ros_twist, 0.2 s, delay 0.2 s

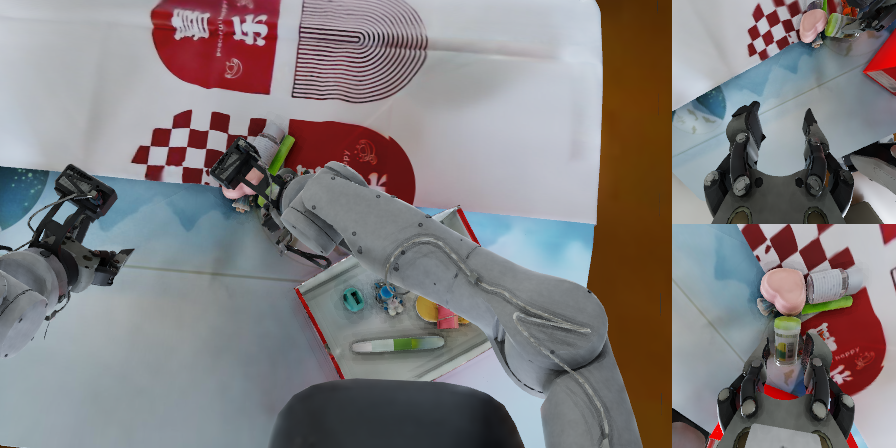R 458 142 58, 22 35 -91, 84 -54 0, 46. L 350 354 191, 45 -21 -87, -43 -90 0, 54. Camera 189 32 1287, 19 2 -98, 8 -100 0

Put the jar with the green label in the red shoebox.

right_twist: {linear: {x: 0.003, y: 0.000, z: -0.039}, angular: {x: 0.00, y: 0.00, z: 0.00}}
right_gripper: {position: 0.046}
left_twist: {linear: {x: 0.000, y: 0.000, z: 0.000}, angular: {x: 0.00, y: 0.00, z: 0.00}}
left_gripper: {position: 0.054}
